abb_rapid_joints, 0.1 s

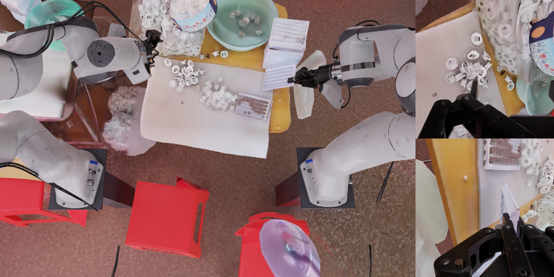R joints 32 -11 -37 -169 77 136 -64, 315 -348 99, 16 76 -63, 12 62 77, 8. L joints -42 -22 4 -161 40 170 41, 360 151 238, 50 -27 -82, 73 -39 57, 86. Camera -246 -28 1251, 28 0 -96, -1 -100 0
T_ROB_R: MoveAbsJ [31.9,-11.2,-36.9,-168.6,77.1,135.8,-64.2], vmax, fine, tool0;
T_ROB_R: g_MoveTo 8.2;
T_ROB_L: MoveAbsJ [-42.3,-22.1,3.8,-160.7,40.2,169.5,40.8], vmax, fine, tool0;
T_ROB_L: g_MoveTo 86.2;

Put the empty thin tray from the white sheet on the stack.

T_ROB_R: MoveAbsJ [30.8,-13.5,-37.4,-169.7,74.5,135.5,-62.0], vmax, fine, tool0;
T_ROB_R: g_MoveTo 0.5;
T_ROB_L: g_MoveTo 86.3;
